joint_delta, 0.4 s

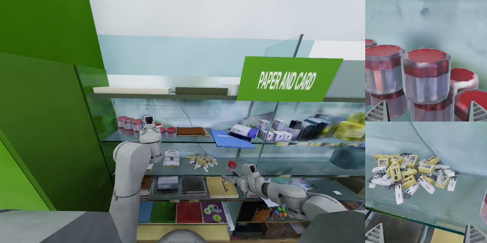R joints -121 -57 10 -122 53 -23 -3, 273 -295 110, 79 26 -55, 31 -95 0, 87. L joints 82 -6 17 -148 -17 75 52, 353 220 391, 91 30 -27, 31 -95 -1, 86. Base. Camera -231 25 675, 93 -1 -35, -1 -100 2

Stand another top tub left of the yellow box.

R493491509483507482495501 L475451523521585515475502 B500500500
